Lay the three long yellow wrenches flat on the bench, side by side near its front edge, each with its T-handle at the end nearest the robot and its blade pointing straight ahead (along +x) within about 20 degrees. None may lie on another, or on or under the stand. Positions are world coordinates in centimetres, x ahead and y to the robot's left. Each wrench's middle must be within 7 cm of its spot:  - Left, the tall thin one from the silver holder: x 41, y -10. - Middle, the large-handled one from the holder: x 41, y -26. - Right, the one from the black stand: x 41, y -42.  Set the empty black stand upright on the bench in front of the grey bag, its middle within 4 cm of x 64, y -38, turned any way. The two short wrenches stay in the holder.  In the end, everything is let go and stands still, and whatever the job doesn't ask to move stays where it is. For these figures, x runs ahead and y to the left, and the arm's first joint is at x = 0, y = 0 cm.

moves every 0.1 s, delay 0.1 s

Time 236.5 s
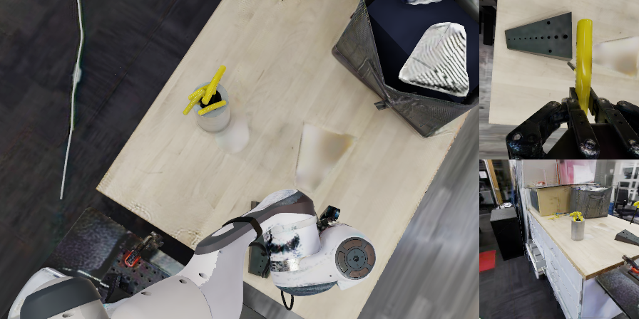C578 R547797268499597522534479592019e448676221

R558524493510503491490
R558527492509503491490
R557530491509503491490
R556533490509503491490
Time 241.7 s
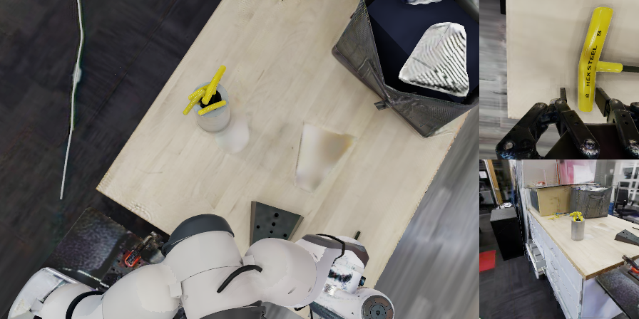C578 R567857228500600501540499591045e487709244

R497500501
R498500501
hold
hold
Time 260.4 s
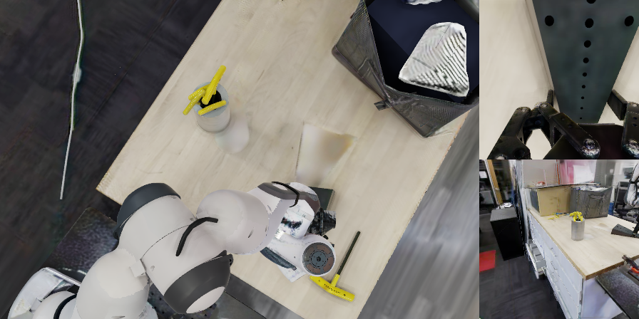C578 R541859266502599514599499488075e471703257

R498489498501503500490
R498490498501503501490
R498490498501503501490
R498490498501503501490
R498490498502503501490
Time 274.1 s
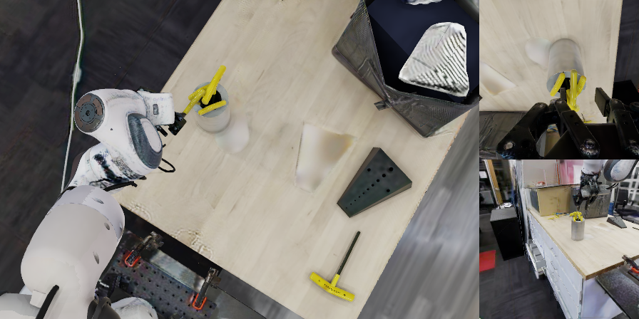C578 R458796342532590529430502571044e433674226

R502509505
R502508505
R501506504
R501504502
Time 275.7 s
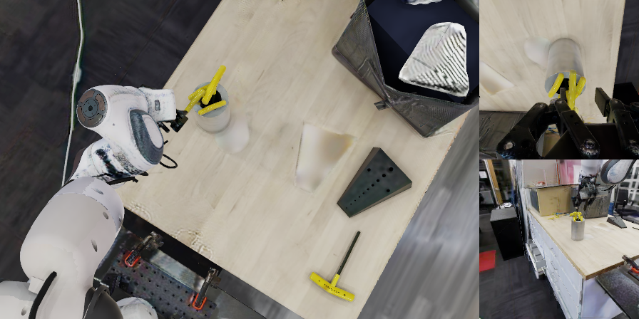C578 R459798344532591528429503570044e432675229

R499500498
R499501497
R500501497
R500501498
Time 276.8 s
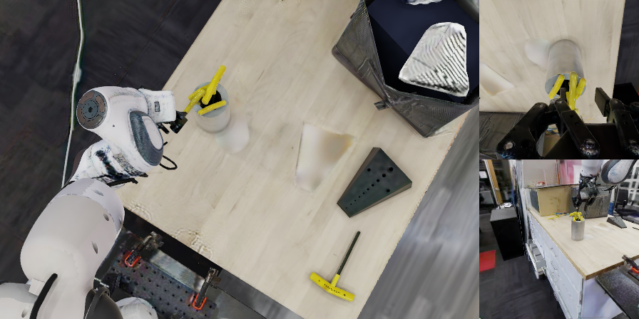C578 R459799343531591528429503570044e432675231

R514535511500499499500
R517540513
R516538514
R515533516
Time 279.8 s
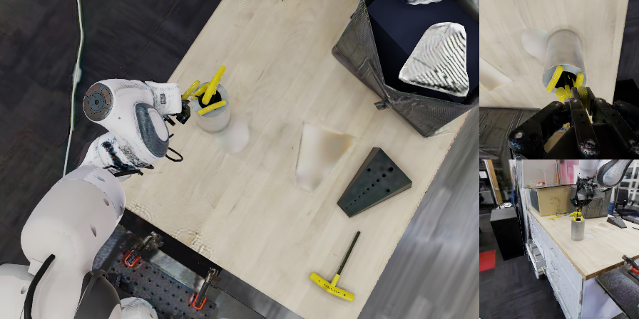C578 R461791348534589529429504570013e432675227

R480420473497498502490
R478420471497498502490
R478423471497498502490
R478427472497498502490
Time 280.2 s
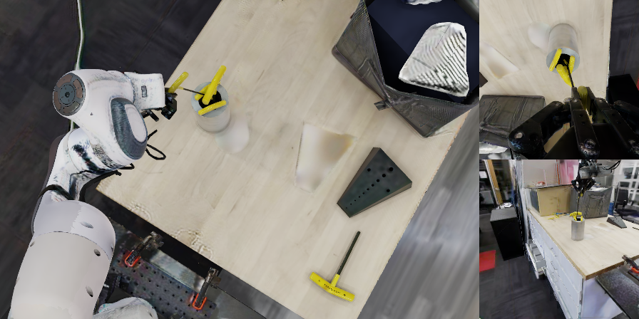C578 R457769343534589530429503571013e436674212

R482445477496498502490
R486461481496498502490
R491481486495498502490
R495494490495497502490
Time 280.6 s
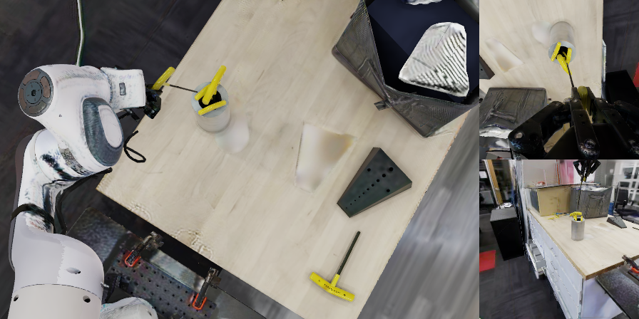C578 R453754339534589531430502571013e438674201

R496501493495497502490
R497502494495498502490
R497502494495498502490
R497502494495498502490
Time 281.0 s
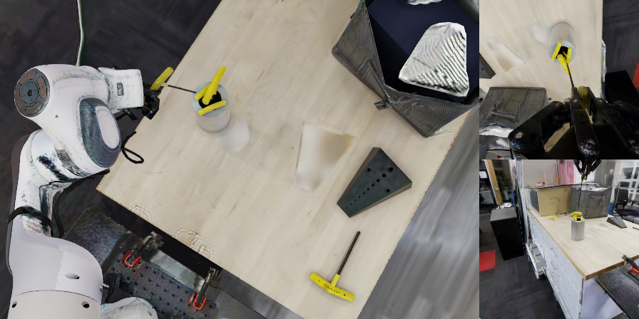C578 R452754338534589530429503571013e438674200

R497501496496498501490
R498500498
hold
hold
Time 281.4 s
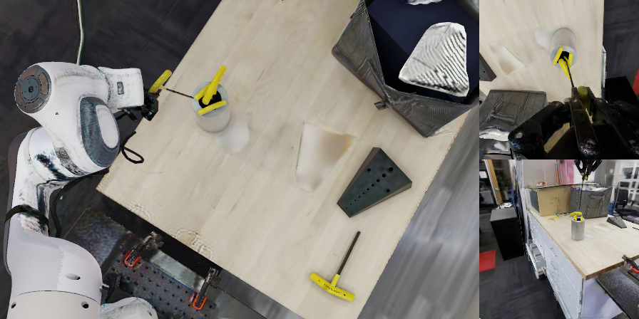C578 R451754337532591527428505569013e438674200

hold
hold
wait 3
R504502497500497500490
R507504494499495499490
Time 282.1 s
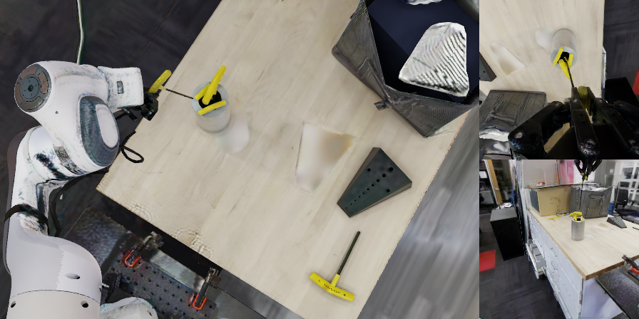C578 R452754337532591527428505569013e438674200

R514508485498488497490
R520513476497482496490
R526517470496476495490
R529519467497473494490
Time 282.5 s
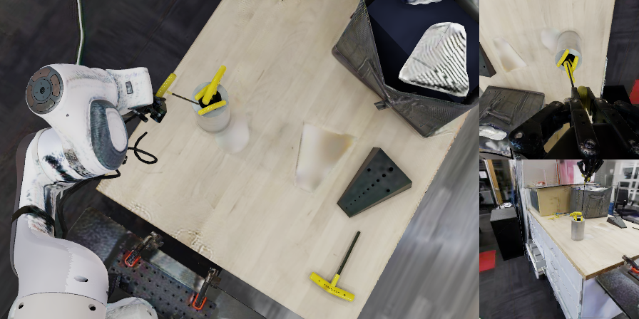C578 R457757333532592525420512558013e440675198

R530521468498471494490
R528523469499470493490
R527526472499470493490
R526527474499470493490
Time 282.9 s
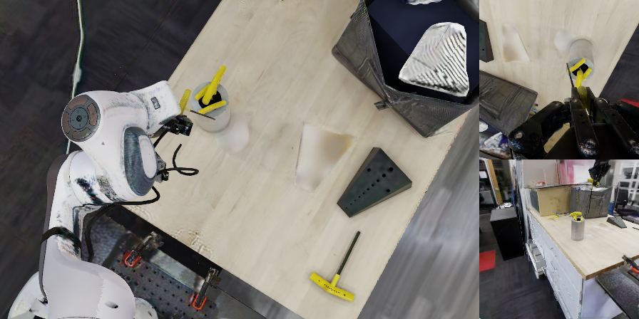C578 R468764325530591527408521533013e444678190

R525528478499470493490
R525529480500470493490
R524530483500470492490
R524531484500469492490
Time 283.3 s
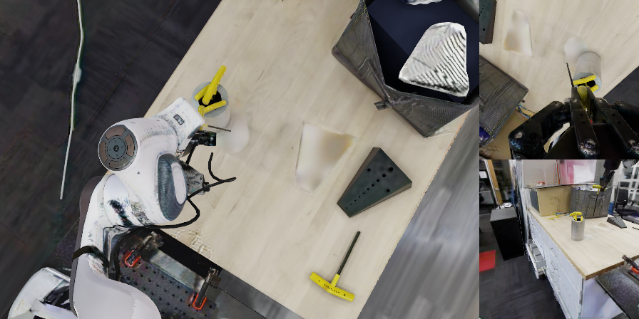C578 R479772318529591530404528505013e448680186

R523531486500469492490
R522531488500470492490
R522532490500470491490
R522533492500470491490
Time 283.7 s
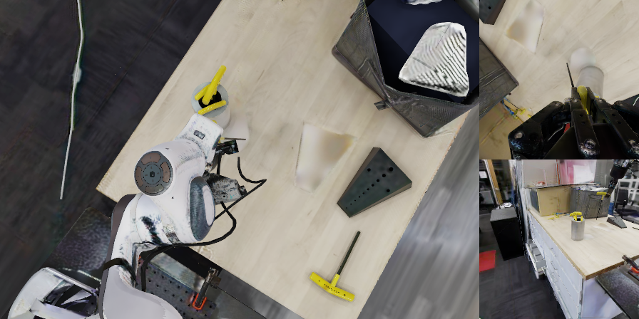C578 R489782313527590533409535477013e451681185

R522535494500470491490
R522535496499471491490
R520535498499471490490
R520535500499471490490
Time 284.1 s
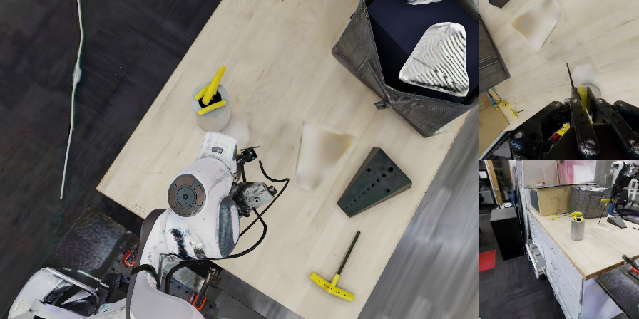C578 R500794309524590537424542449013e454681191

R522533501500471489490
R524532501500471489490
R523532500500471489490e520502536
R521531498500472489490
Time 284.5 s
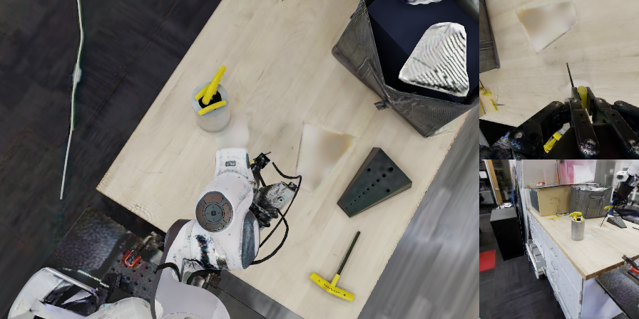C578 R509804306523589539442545432013e458680199

R511529492501476491490
R501527487502480493490
R487525479502486497490
R477522474501491500490
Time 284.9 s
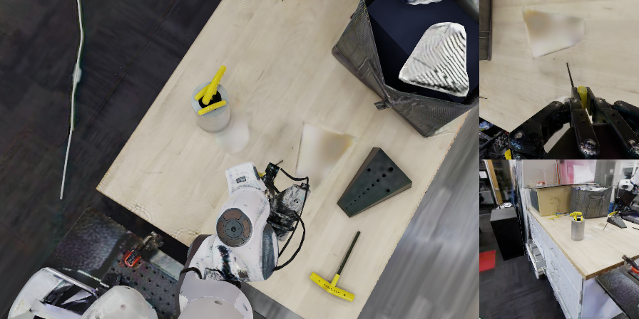C578 R516815299523588541463547420013e463681207

R469520471499496504490
R464523467497498506490e494497501
R459527464495499508490
R458531463494500509490
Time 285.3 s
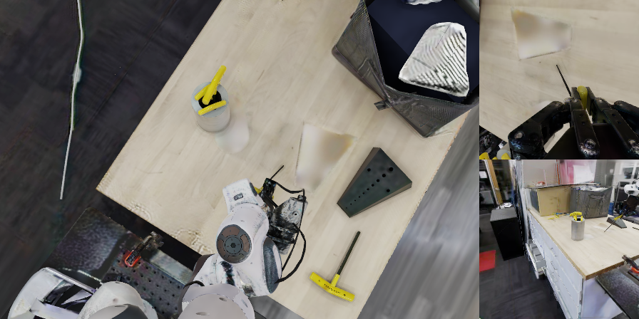C578 R513820290522590536465542416013e462681210

R459536462493500510490
R459539464492499510490
R459544466490499511490
R459548469490499512490
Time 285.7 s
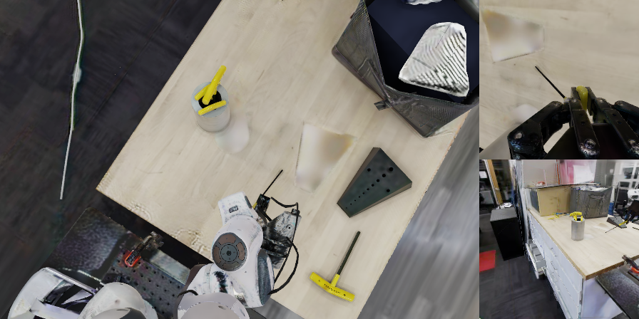C578 R509829278520595525462531413016e463682208

R459551474490499512490
R459553479490498513490
R463542490495499511490e541528476
R467539497496499511490e543531477
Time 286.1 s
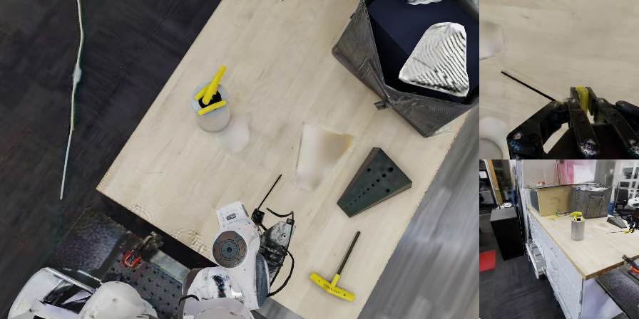C578 R505840269514598512461517409017e470685205

R471537501497499510490
R473536502497500510490
R474530505499500509490
R475527507500500509490
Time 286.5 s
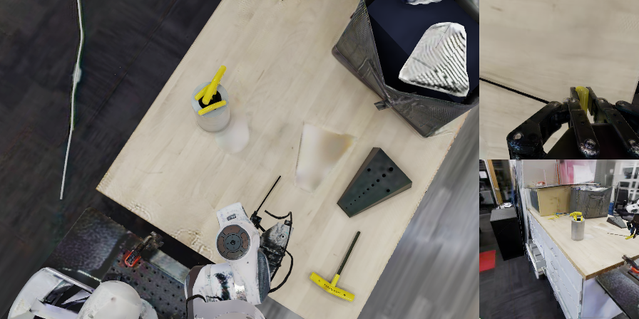C578 R504847266510599505460509409017e476690203

R475525508500499508490
R475524508500499507490
R475523509500499507490
R476522509500499507490
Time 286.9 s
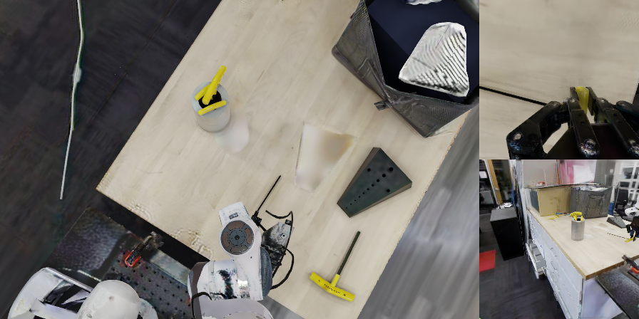C578 R503851265508600501459504409018e480693203

R476521509501499507490
R476518509502499507490
R476517510502499507490
R476517509502499507490
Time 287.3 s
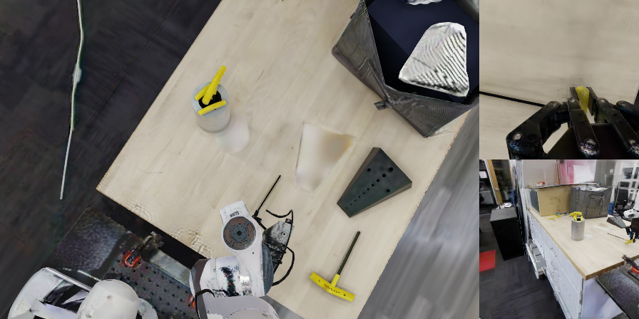C578 R503853265507600499459502409018e483695203

R476515510502499506490
R476513510503499506490
R476511510503499506526
R476510510503499506526
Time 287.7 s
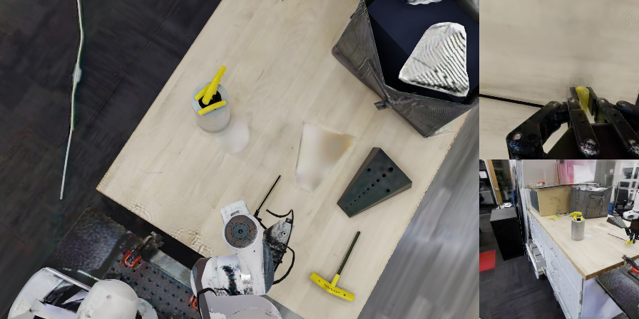C578 R503855265506600498459500409023e484697203

R476510510503499505526
R477509511504499505516
R480507510504499504507
R486504507503500503500
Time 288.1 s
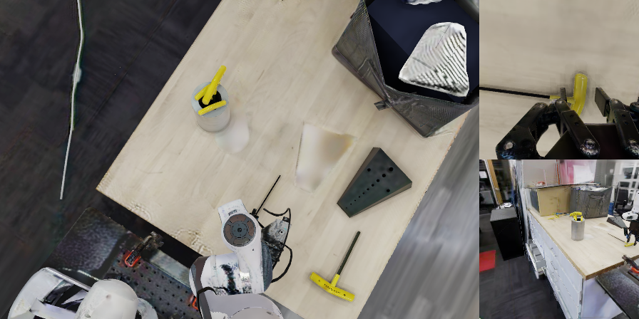C578 R500856266504600498460500408044e485698203

R489503505503501503500
R489503505503501503500
R489503505503501503500
R489503505503501503500
R489503505503501503500
R489503505503501503500
R489503505503501503500
R489503505503501503500
R489503505503501503500
R489503505503501503500
R489503505503501503500
R489503505503501503500
R489503505503501503500
R489503505503501503500
R489495506503500503500
R488487506503500503500
R485467513503496502500
R485449519502492501500
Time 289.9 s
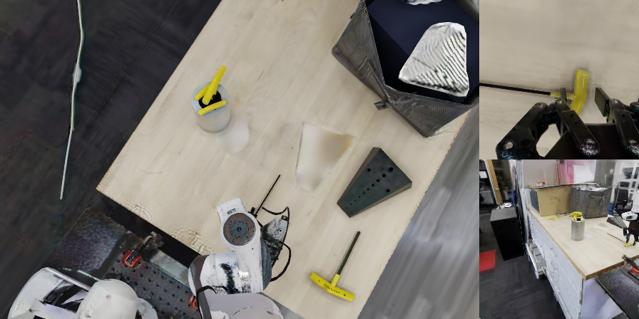C578 R498855268501600500461500408044e483696202

R484439526501484499500
R483438528499478496500e446457504
R479445527497474495500e454466504
R476452528496472496500
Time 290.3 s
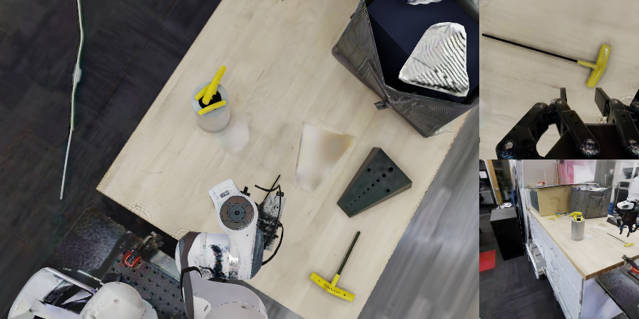C578 R494837282501600505478505403044e475689202

R476456531496472497500
R477458533496471498500
R478457537496471498500
R479456540497471499500
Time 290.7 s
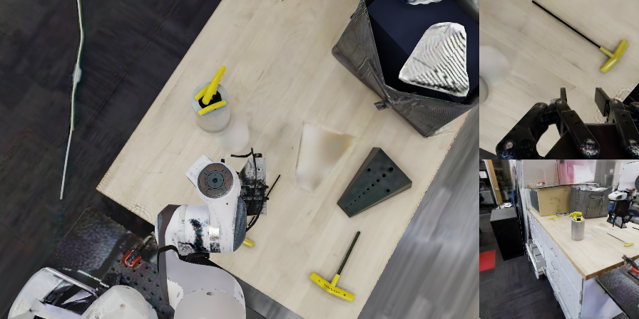C578 R487821297505600502512502401044e470686202

R478456542498472500500
R478457544498472500500
R477460544497472501500
R477462544496472500500
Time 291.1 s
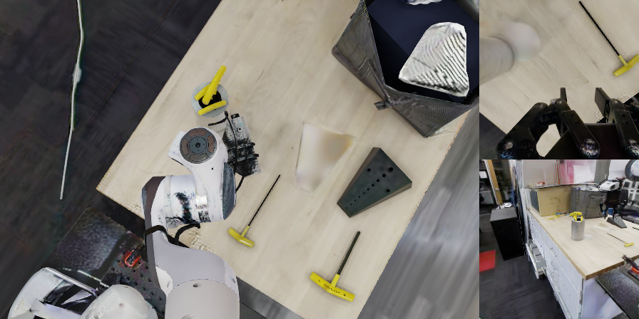C578 R482810309506600504536501407044e471686204

R480467542496473500500
R482471539496475500500
R485476538496476500500
R487479538496477500500
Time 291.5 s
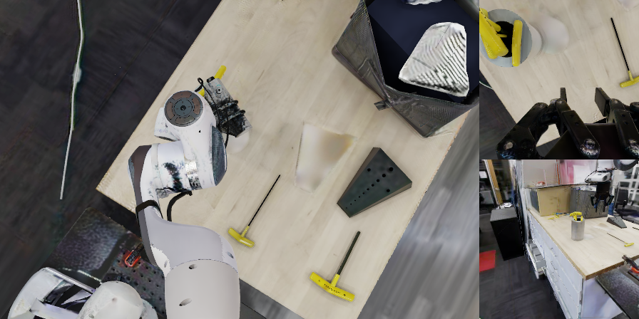C578 R477799325507600504561499421044e474688212

R490484540496477500500
R491487542496477500500
R494493544496478500500
R496497544496478500500
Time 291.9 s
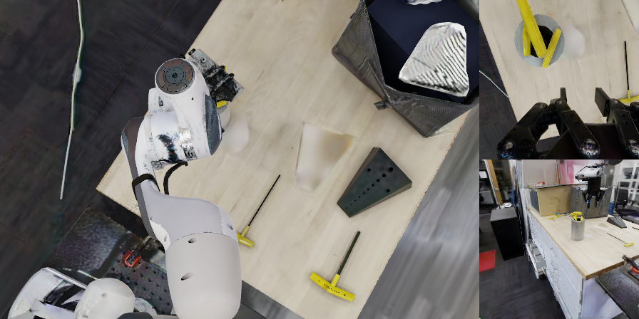C578 R475795336507600504576497435044e476690220

R497499532497484500500
R499502530498486500500
R502503527498487500500
R504503527498488499500
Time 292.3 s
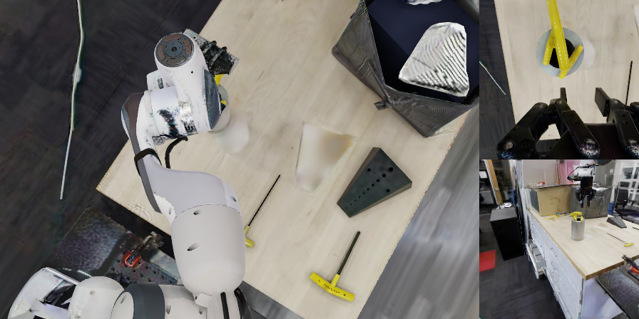C578 R475796346506600502586496448044e478694230

R502502524499490499500
R501501521499491499500
R501500518499492499500
R502498516499493499500
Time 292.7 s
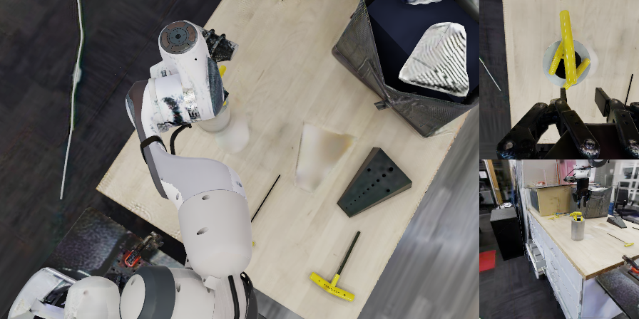C578 R475798351506600502589496455044e480697235

R502498516500493499500
R501497515500494499500
R501497514500494498500
R501496512500495498500
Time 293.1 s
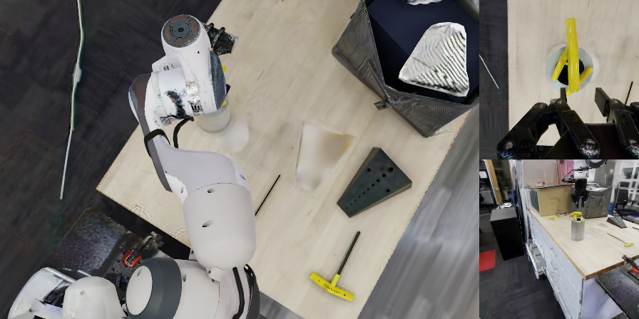C578 R476799355505600502591496460044e481699238

R501496510500496498500
R501496509500496498500
R501495508500497498500
R500495507e502505505
